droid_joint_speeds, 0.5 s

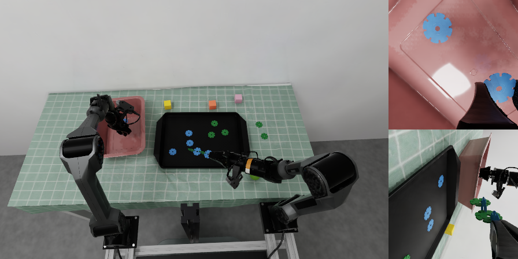R joints 19 89 -10 -46 -60 -88, 214 -67 146, 45 84 -30, 0 34 94, 1. L joints 4 117 -84 -3 57 43, 405 314 57, 4 -3 -100, -62 -78 0, 31. Camera -111 20 932, 49 -3 -87, -8 -100 -1

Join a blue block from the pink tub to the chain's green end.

[0.00, 0.00, 0.00, 0.00, 0.00, 0.00, 1.00, -0.43, -0.51, 0.29, -0.31, 0.02, 0.96, 0.75]
